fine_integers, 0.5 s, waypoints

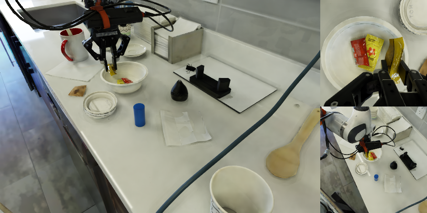R 494 8 89, -4 -2 -100, -84 54 3, 24. Camera 64 -426 406, 67 40 -63, 51 -86 -1
49396,785,8911,14865,-27152,-98,2371

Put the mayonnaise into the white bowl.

51740,-360,5071,15064,-27488,-40,0
